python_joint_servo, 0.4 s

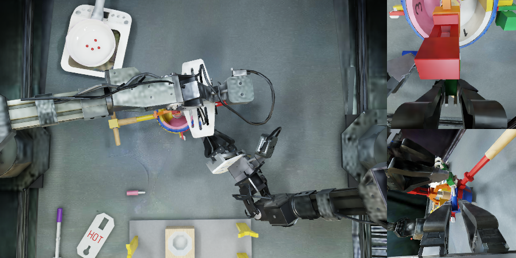R joints 20 25 31 87 -73 30, 50 -21 85, 81 53 -23, 7 -48 -87, 10. L joints 13 19 -3 -2 52 4, 106 -31 116, 4 -35 -93, 99 15 -1, 13. Camera 0 7 849, 7 0 -100, 0 -100 0
right.servo_j([0.349, 0.433, 0.545, 1.514, -1.268, 0.526])
right.gripper.move(0.010)
left.servo_j([0.225, 0.323, -0.045, -0.031, 0.909, 0.065])
left.gripper.move(0.013)

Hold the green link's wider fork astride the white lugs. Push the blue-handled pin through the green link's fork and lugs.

right.servo_j([0.349, 0.419, 0.558, 1.522, -1.271, 0.528])
right.gripper.move(0.000)
left.servo_j([0.219, 0.322, -0.043, -0.036, 0.907, 0.068])
left.gripper.move(0.000)
